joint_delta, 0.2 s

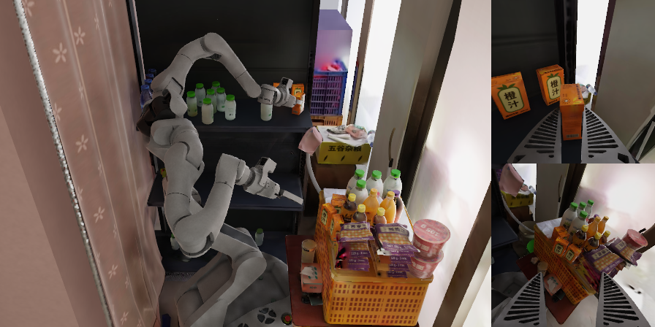R joints -139 -60 61 -168 111 -61 -54, 360 -246 614, 75 6 -66, 35 -88 32, 100. L joints -44 34 159 -109 -150 -37 54, 722 401 665, 73 49 -47, 56 -83 0, 37. Camera -281 -1383 1661, 31 77 -56, 93 -37 0

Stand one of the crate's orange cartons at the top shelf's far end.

R502475333511338600486478 L475500502466501491518522
